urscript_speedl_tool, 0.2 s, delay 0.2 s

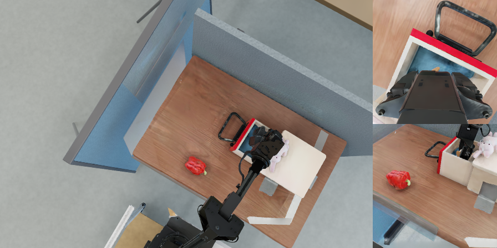R 221 1054 63, -12 99 -1, 12 3 99, 50. Camera 1125, 0 99 12, 100 0 0

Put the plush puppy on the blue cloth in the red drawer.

speedl(in_tool([0.061, -0.005, -0.156, 0.00, 0.01, -0.04]), a=5)
rq_move(1)
